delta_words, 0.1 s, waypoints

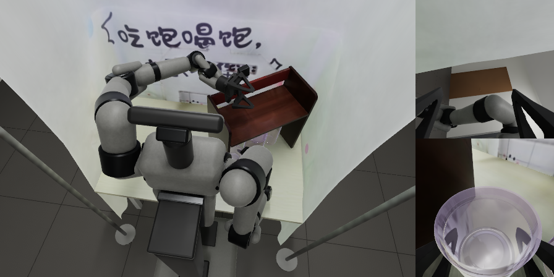R 127 1071 592, -67 28 68, 71 -2 70, 73. L 149 656 590, 78 -6 -62, -14 -99 -7, 89. Camera 1112, 0 84 54, 100 0 0

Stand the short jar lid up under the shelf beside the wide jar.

R down 1 open 17 L down 1 tipaway 0 open 1
